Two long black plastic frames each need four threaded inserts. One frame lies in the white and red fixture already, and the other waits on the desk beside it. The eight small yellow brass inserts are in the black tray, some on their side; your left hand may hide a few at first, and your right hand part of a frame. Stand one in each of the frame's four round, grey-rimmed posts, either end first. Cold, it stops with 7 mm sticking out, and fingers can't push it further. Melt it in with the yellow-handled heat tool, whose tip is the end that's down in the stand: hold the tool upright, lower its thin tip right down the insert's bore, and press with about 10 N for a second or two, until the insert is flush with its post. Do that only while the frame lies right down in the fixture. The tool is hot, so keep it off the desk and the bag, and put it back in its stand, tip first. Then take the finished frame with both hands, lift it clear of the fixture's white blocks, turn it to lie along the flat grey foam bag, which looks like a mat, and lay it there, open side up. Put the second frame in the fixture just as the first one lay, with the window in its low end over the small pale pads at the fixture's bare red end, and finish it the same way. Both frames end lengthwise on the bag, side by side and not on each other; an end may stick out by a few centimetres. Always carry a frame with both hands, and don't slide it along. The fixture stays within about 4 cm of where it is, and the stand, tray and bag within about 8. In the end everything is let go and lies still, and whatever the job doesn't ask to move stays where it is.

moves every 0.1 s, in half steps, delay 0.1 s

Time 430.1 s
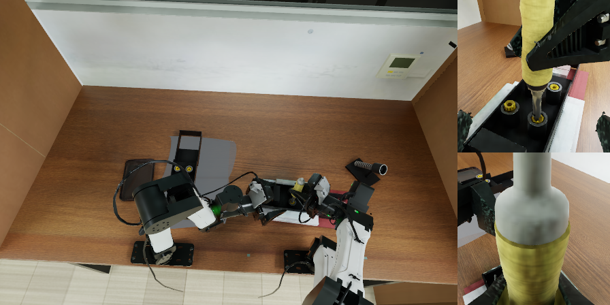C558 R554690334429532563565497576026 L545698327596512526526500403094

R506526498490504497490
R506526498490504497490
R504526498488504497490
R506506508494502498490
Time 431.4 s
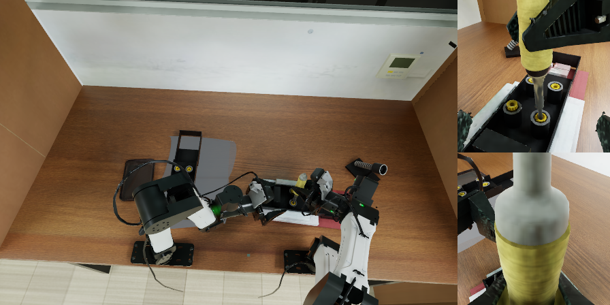C558 R555685335429535561566502575026 L545698327596512526526500403094

R498438506510498497490
R496450502506498500490
R496456500508498504490
R496456502510496503490
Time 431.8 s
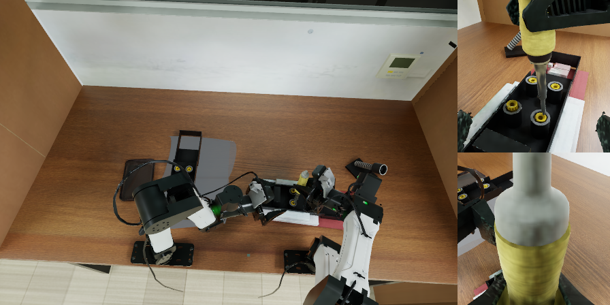C558 R556683335430538561567504574026 L545698327596512526526500403094

R496454504512496501490
R496454506514496501490
R496456508514496501490
R496456506514496501490
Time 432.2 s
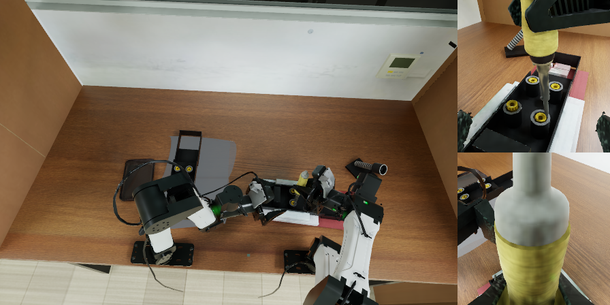C558 R556683335430538561567505574026 L545698327596512526526500403094

R496462504512496503490
R494474502508496504490
R494484500504498504490
R496492500
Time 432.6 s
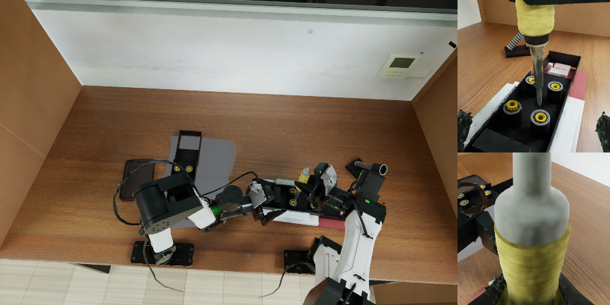C558 R555678335429535562566501575026 L545698327596512526526500403094

R498496500
hold
hold
hold
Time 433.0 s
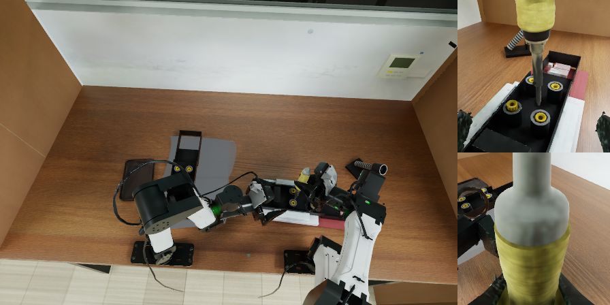C558 R555678335429534562566501575026 L545698327596512526526500403094

R498510496
R498520492498500500490
R498526492
R498532492
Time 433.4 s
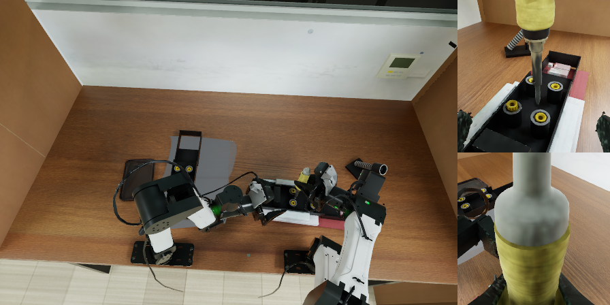C558 R555677335429533562566500575026 L545698327596512526526500403094

R498534492
R498532494498500500490
R498528494
R498526492
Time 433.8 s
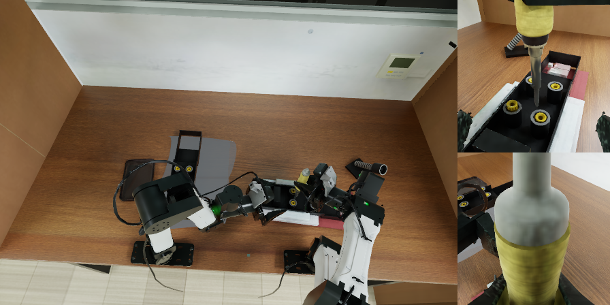C558 R555679335429533563566498575026 L545698327596512526526500403094

R498524492494500500490
R498524492494500500490
R498524492494500502490
R498522494
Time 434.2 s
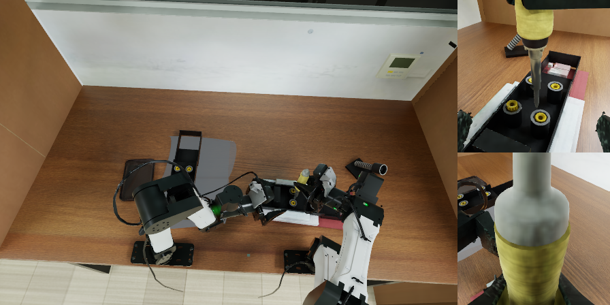C558 R555680335429533562566499575026 L545698327596512526526500403094

R500514496
R500506498
hold
hold
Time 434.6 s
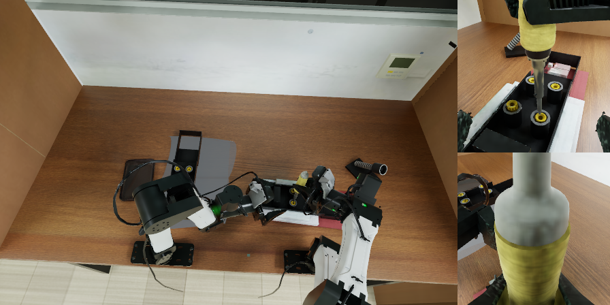C558 R555681335429534562566500575026 L545698327596512526526500403094

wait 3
R500508498
R500514496498502498490
R500516498
R502516500498502498490
